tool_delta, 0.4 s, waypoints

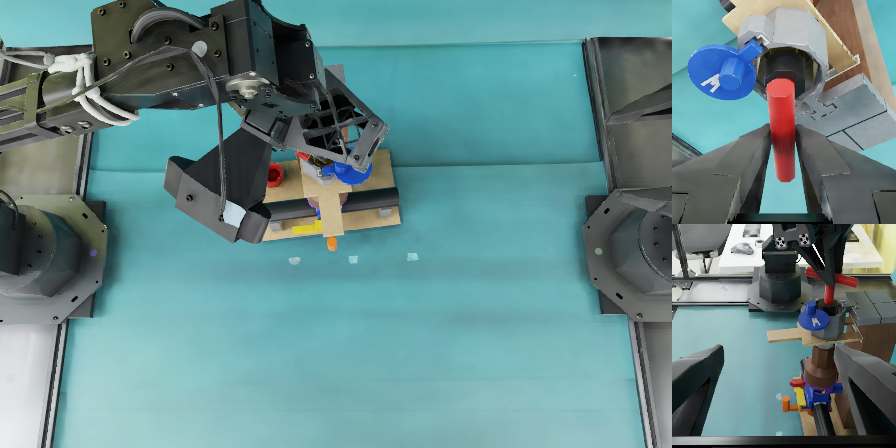R 226 381 160, -99 14 0, 0 1 100, 60. L -27 464 227, 15 96 22, -85 2 52, 11. Camera 784, -2 96 26, 100 2 0

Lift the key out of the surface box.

R499500500500500500499 L497501484501499500489
